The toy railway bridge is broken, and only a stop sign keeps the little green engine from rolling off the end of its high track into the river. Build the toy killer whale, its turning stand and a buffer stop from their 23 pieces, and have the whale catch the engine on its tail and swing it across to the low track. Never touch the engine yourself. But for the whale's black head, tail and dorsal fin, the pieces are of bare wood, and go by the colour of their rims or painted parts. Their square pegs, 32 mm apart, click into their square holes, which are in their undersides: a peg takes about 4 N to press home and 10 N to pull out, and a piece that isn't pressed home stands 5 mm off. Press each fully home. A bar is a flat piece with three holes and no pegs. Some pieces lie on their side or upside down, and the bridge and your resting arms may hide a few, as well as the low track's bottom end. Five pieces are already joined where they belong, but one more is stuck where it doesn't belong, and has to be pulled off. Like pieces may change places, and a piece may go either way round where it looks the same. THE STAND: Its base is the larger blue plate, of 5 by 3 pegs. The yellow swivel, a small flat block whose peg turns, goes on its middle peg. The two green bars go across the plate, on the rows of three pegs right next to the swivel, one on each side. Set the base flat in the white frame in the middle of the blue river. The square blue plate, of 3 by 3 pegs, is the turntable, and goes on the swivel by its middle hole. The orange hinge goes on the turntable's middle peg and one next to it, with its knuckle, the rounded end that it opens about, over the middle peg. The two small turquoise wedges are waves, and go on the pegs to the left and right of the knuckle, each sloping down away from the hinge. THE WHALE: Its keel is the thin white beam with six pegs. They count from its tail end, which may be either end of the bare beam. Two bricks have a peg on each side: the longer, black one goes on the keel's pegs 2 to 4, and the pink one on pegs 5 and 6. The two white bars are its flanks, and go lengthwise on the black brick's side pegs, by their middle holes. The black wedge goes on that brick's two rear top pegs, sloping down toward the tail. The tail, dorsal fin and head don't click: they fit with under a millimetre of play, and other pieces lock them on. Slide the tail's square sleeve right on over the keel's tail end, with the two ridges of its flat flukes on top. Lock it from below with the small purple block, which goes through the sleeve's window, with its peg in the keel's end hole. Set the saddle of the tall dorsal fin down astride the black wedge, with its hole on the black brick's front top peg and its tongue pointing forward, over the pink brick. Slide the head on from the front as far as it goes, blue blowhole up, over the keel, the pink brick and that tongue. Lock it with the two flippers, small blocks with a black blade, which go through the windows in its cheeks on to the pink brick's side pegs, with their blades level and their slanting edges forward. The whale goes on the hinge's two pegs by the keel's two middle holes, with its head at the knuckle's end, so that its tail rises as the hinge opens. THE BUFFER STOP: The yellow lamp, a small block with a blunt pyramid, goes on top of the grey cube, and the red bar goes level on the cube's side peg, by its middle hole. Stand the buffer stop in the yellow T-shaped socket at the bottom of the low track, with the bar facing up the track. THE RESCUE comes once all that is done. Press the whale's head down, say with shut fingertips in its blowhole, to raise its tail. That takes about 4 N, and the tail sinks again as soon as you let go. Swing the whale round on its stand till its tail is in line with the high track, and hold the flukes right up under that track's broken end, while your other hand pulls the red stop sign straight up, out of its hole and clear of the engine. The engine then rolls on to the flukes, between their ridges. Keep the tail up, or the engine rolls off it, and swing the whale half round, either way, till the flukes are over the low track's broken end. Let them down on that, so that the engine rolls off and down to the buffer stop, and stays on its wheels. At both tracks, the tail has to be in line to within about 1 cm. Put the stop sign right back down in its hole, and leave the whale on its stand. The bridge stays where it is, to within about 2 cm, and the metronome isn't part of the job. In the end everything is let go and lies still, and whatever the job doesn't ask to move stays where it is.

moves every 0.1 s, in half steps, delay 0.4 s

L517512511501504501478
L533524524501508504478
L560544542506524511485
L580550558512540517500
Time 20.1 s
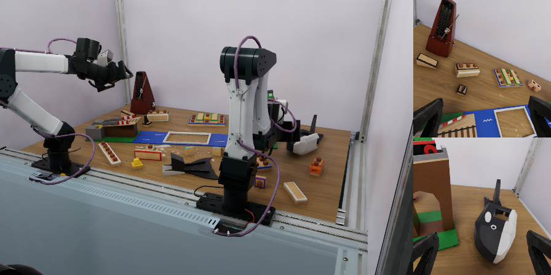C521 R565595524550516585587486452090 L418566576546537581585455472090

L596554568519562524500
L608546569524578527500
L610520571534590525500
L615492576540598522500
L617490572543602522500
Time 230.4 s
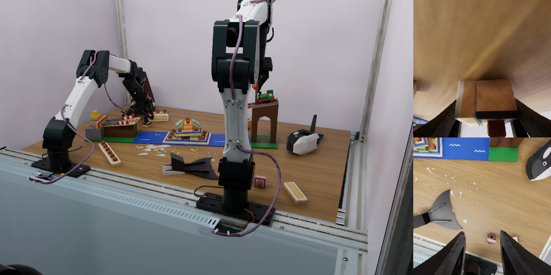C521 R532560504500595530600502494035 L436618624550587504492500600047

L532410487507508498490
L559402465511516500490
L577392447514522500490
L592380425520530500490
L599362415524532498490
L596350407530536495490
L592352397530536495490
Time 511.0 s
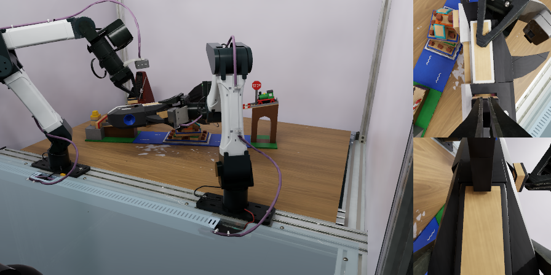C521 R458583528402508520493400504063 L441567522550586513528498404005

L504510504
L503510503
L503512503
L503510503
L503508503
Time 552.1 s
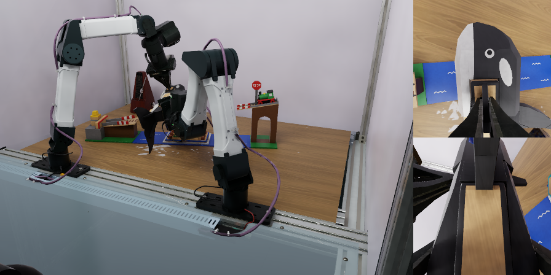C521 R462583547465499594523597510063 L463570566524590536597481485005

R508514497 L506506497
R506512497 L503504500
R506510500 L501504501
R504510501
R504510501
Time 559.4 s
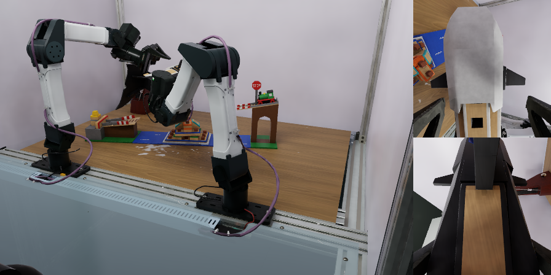C521 R461559545497481598466592517063 L462554564592536485534407483085

L526522514
L524522515
L520520514
L514518517
L512516517
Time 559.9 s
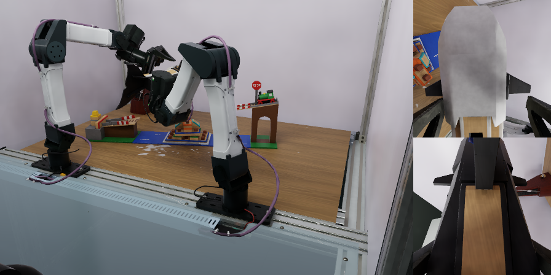C521 R461560545498482598466593516063 L466556564592537485534408483085

L509514517
L507514515
L507514515
L506512514
L503508508
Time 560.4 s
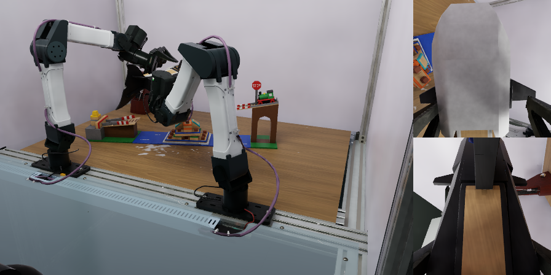C521 R461560545497482598466593516063 L468557564592537486535408483085

L501502504
hold
L500496500
L499496499
L499496499
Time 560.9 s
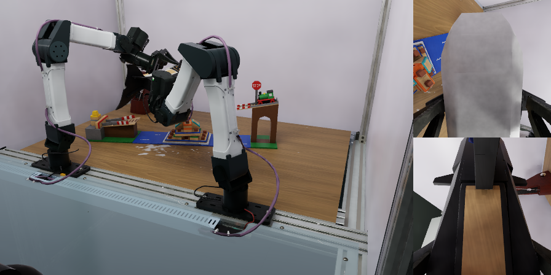C521 R461560545496481598466593516063 L469559566591538487536408484085

L499496499
L499496499
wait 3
L499496499499500499473
L500496497499500499473
L500496497499500499482
L500496497501500499493
L500496497501500499493
L499496499501500499493
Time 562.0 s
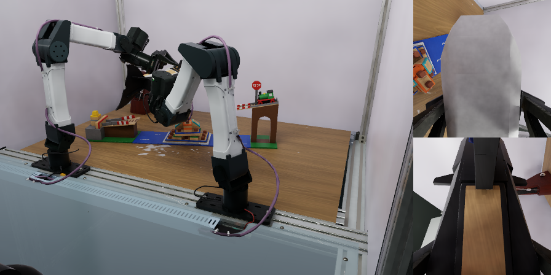C521 R461560545497482598466593516063 L469559566591539488536408483072

L499498499
L499498499
L500496497
L499496499
L499496499501500499504
L500496500
L500496500
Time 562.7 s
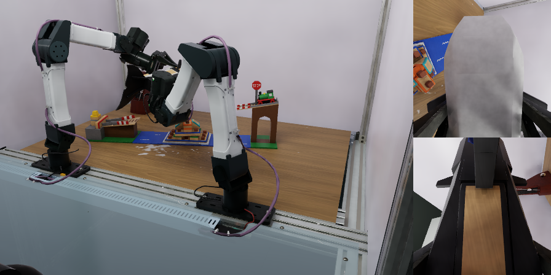C521 R461560545497481598466593516063 L469559566591538488536408484066

L501496499
L500496500
hold
hold
hold
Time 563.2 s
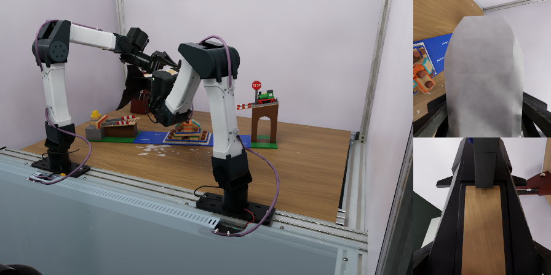C521 R461560545497482598466593516063 L469559566592538488536408484066

hold
L501498499501500501509
L504502499503500506500
L506502497504498510500
L510502496507496513500
L510502496504500513500
L507502496502506513500
R494500500 L504504496502504510505
R493504502 L504508496502500507500
R494512503496498496490 L504516499499502504504
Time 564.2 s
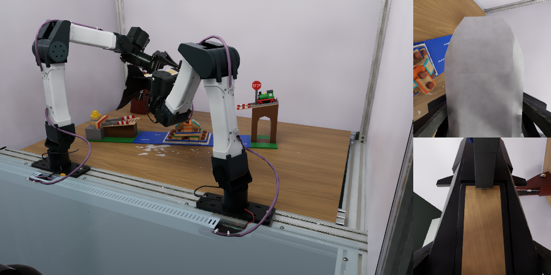C521 R461560545498481598465592517063 L470559566591540490538409483066

R494512503494498494490 L501514499496506501500
R494512503496498496490 L497512500494506497500
R494512503496498496490 L494512503493504490500
R494510503496498496490 L496512499493504490500
R496508501 L497508497494504492500
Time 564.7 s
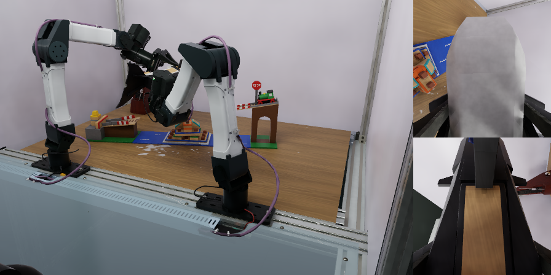C521 R462558545498479598463591519063 L470558566590542490540410481064

L499498496497504494500
R499496499 L501492496499504496500
R499494499 L501492496499506496500
R499496499 L501492496499506496500
R499496499 L501492496499504496500
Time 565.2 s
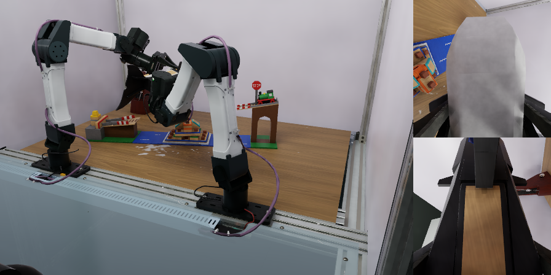C521 R461560545497482598465592516063 L469560566591540490538409484063

R499496499 L501492496499504496500
R500496500 L501494496
R500496500 L501494496
L501494496
L501496496
L501496496
L503498497
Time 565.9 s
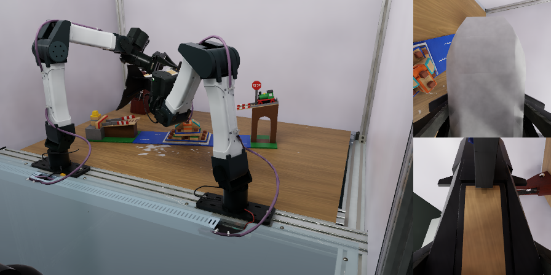C521 R461560545497482598465592516063 L469560566591540489538409484063

L503498497
L503498497
hold
L501498499500502500523
L501498499500502500523
L500502500501500501517
L497508509503494506500
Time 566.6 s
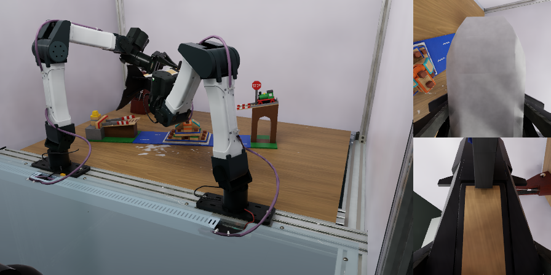C521 R461560545497481598466593516063 L469560566591539488537408484063

R503496500 L497510511502492507500
R503496500 L497510511502492507500
R503496500 L485504513502494507500
R503496500 L469498515502494507500
R504496499 L459494513500494506500
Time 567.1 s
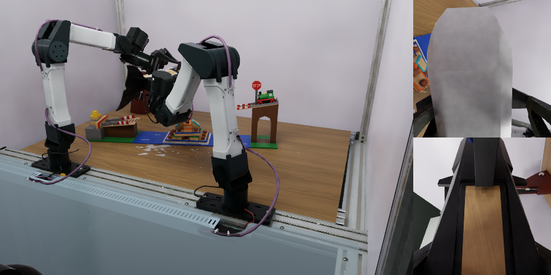C521 R461560545496482598466593515063 L469558565592536485533407484085

R506496500 L449488512501496504500
R506496500 L445488508
R506496500 L446486501
R521496493500504497490 L445490496
R537498485498504490490 L442494494494504503500
R549498484495506473490 L446528489494508503500
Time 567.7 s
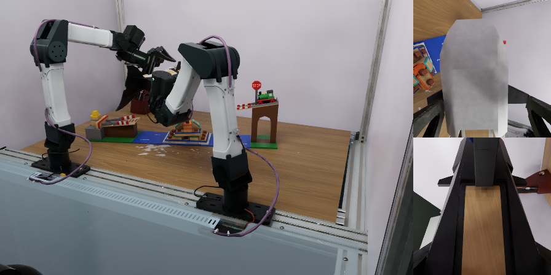C521 R460560545495482598466593515063 L465556567592537488535408483085

R558494481492506456490 L452558484494512503500
R555484495491506441490 L467598474496516504500
R544484507489504431490 L478632468492520506500
R531498514485502421490 L490640468492522506500
R523514520479500415490 L495632476496520504500
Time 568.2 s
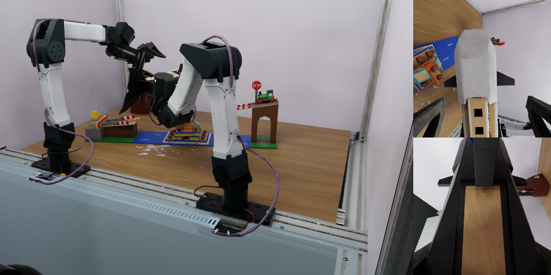C521 R464562544495485599471595514063 L455554569592538490535408481085

R519516521478498411490 L498620484496518501500
R517504520479496413490 L500610483496516501500
R519490521483494417490 L501590484496512501500
R520480520486492420490 L501578484496510499500
R520482517488492421490 L500558486494506500500
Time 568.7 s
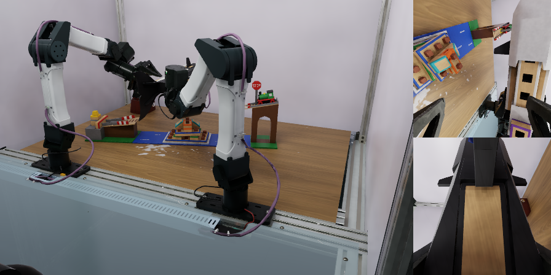C521 R473561546495493600507599507063 L452572565589541481536410478085

R520490514486490420490 L498546487492504500500
R517498508486490420490 L498534487492504500500
R516502507486488420490 L498532487490504502500
R514502505486486422490 L497534486487504502500
R514500505488484424490 L496534484487504502500
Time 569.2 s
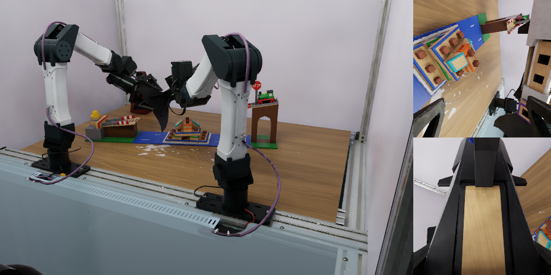C521 R476565551491509599547588496063 L452583564588541478536410474085

R514500505488482424490 L497532486487502502500
R513504504488482424490 L497520489490502502500
R511514506486480425490 L500504494
R511522506484478425490
R513534507484476428490 L500496500
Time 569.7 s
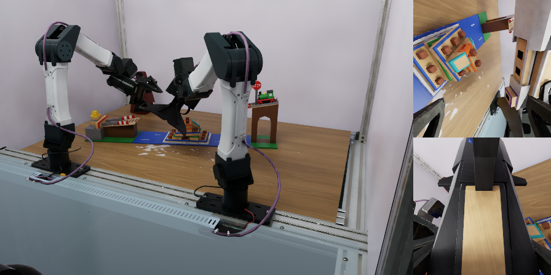C521 R478572552489527596581558493063 L452584564588541477535410474085

R513546510481476431490
R511558508487482448490
R510562507491490463490
R509548506498496479490
R510538504503500489490
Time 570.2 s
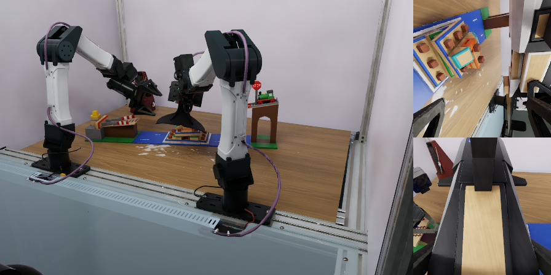C521 R479578552489542590598518504063 L452587563588540474535409477085

R511522503504502493490
R510508504507502496490
R510496507507504496490
R510494507508504497490 L500498503
R511496506506504497490 L500496503
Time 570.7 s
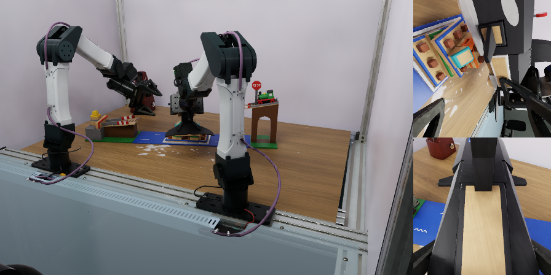C521 R479589552489550586599501511063 L452587563588540474535409478085

R511498503504504496490 L501498501
R511500503504504496490
R510502501501504496490
R510502501
R509500503
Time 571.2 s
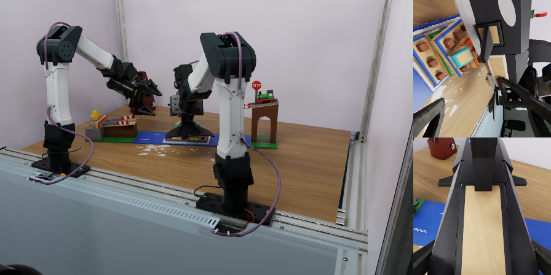C521 R479589553489549586599501512063 L452587563588540474535409478085

R507500501
hold
hold
hold
hold
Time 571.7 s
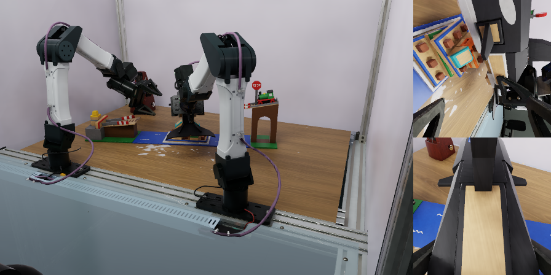C521 R480589553491548587599499511063 L452587563588540474535409478085

hold
R497504500
R497506500501502501490
R497508500
R496508501
R497508500501504501490
R496508501
R496510501501504504490
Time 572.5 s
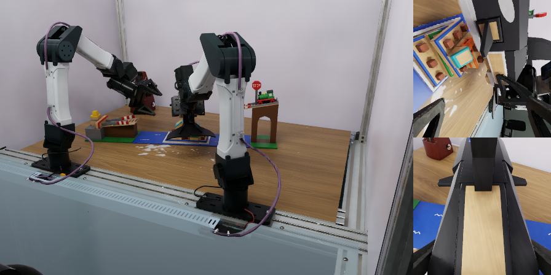C521 R481589553492548587599499510063 L452587563588540474535409477085

R493510499
R491506497
R493504496
R491500497
R491500497
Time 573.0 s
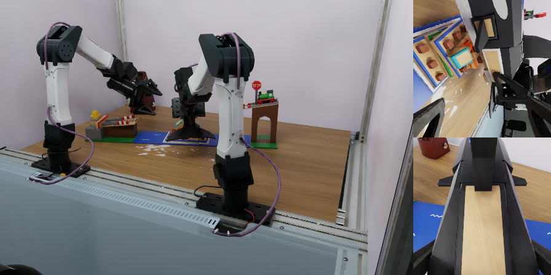C521 R481591554494548587600498508063 L452587563588540474535409477085

R491502497
R493502496
R493502496
R494502497
hold
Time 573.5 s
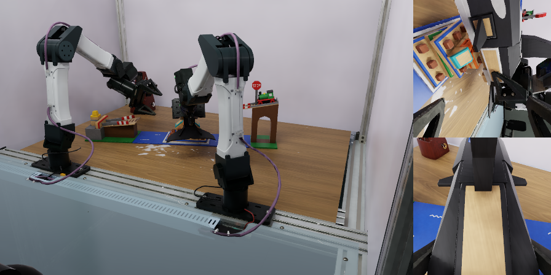C521 R481592554494548588600498508063 L452587563588540474535409477086

hold
hold
hold
R500504500
R500506500
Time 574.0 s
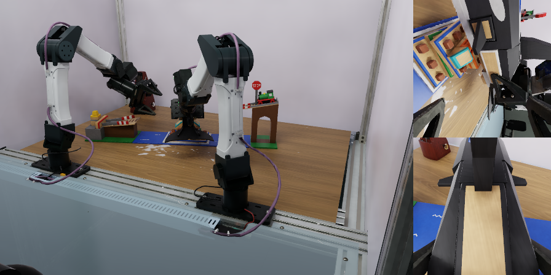C521 R480592554493548588600500507063 L452587563588540474535409477086

R500510500497500497490
R500512500
R500512500
R500512500
R501508499
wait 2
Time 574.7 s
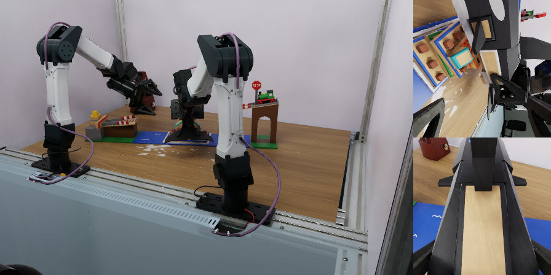C521 R480592554494547588600500507063 L452587563588540474535409477086

hold
R507548482486498495490
R514594463472498489490
R521626445459496485490
R527658426443496478490
R526656428442496477490
R526652428442496477490
R526648428443496478490
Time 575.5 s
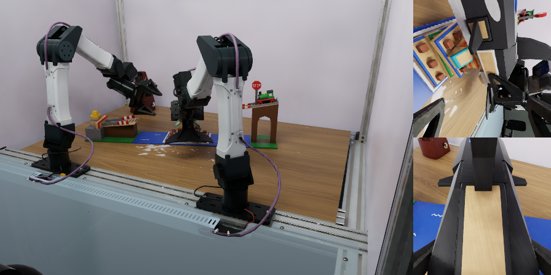C521 R480593554494547588600500507063 L452587563588540474535409477086

R526644428443496478490
R526644428443496478490
R526646428443496478490
R515574464472498489490
R503502500499500501490
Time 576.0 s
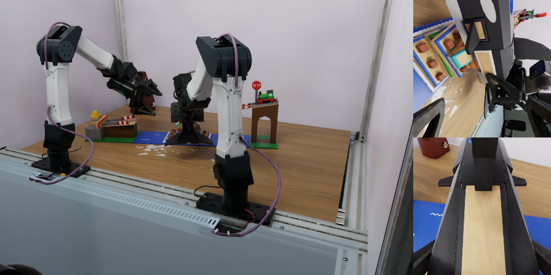C521 R480595554494547588600500507063 L452587563588540474535409477086

R503504500
R501508499
R503508497
R503508497
R503508497
R503508497
R503508497
R501508499
R500508497
R500508497
R499508496
R500508497
R499508496
R499504499
R500500500500500500490
R500500500500500500523
R500500500500500500523
R500502500500500500519
R503512494496500496500
R504516493491500494500
R504516493491500494500
R505506474491500494500 L513484510506504503460
R507494456493500496500 L526470517513508504460
